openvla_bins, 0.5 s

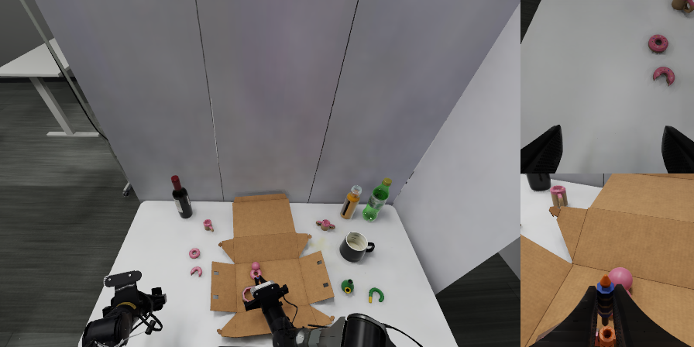R -5 363 843, -35 -37 86, 93 -26 27, 10. L -320 337 690, -13 15 98, 98 -15 15, 72. Camera 945, 1 -71 -71

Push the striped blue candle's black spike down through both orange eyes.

128 131 131 128 128 128 10 128 128 128 128 128 128 182
